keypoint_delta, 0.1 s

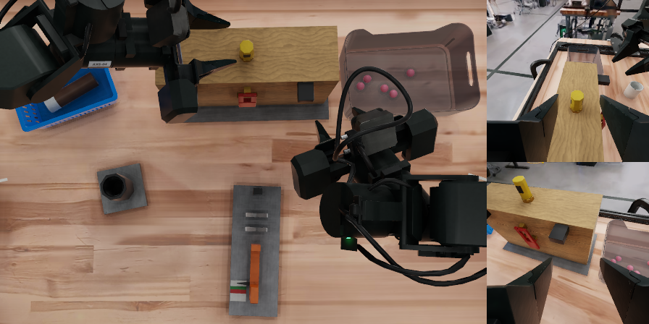R 126 699 128, -33 63 71, 93 9 35, 50. L -26 648 219, 89 44 14, 16 0 -99, 44. Camera 858, 0 99 11, 100 0 0

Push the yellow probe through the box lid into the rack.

R500500500504500502496499499 L484474497502500484497500515
